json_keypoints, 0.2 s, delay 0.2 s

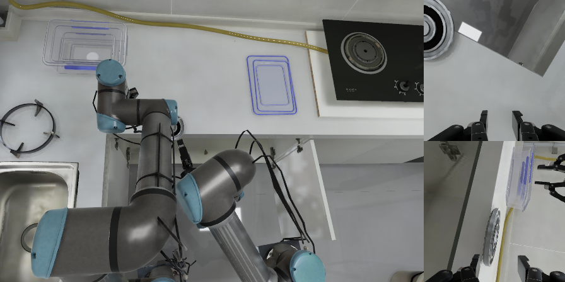R 497 92 35, 98 15 -16, 14 14 98, 53. L 655 297 103, 14 5 -99, -35 94 0, 35. Camera 165 177 1151, 28 -17 -94, -16 -98 13
{"right": {"points": [379.7, 74.8, 53.8, 491.7, 87.3, -1.3, 501.9, 97.4, 70.3]}, "left": {"points": [638.4, 291.1, 222.1, 645.2, 323.2, 103.4, 664.3, 271.7, 103.3]}}

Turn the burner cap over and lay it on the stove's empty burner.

{"right": {"points": [408.7, 105.8, 7.9, 528.1, 117.1, -28.8, 528.2, 117.3, 44.2]}, "left": {"points": [629.9, 455.2, 239.9, 652.5, 493.7, 125.2, 673.1, 442.9, 125.3]}}
